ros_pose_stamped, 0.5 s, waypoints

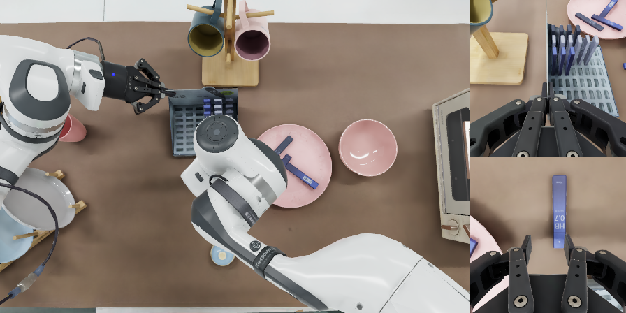R 472 19 38, -19 -3 -98, 9 99 -5, 45. L 681 155 130, 1 -77 -63, -100 -1 0, 3. Camera 439 -1 854, 12 0 -99, -1 -100 0
right_pose: {position: {x: 0.4719, y: 0.0194, z: 0.0383}, orientation: {x: -0.047, y: -0.994, z: 0.019, w: 0.094}}
right_gripper: {position: 0.0445}
left_pose: {position: {x: 0.6815, y: 0.1547, z: 0.1297}, orientation: {x: 0.642, y: -0.636, z: 0.304, w: 0.301}}
left_gripper: {position: 0.0032}

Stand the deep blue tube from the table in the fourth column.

right_pose: {position: {x: 0.4849, y: 0.0328, z: 0.0177}, orientation: {x: -0.035, y: -0.991, z: -0.004, w: 0.132}}
right_gripper: {position: 0.0442}
left_pose: {position: {x: 0.6818, y: 0.1597, z: 0.1269}, orientation: {x: 0.644, y: -0.638, z: 0.297, w: 0.301}}
left_gripper: {position: 0.0001}
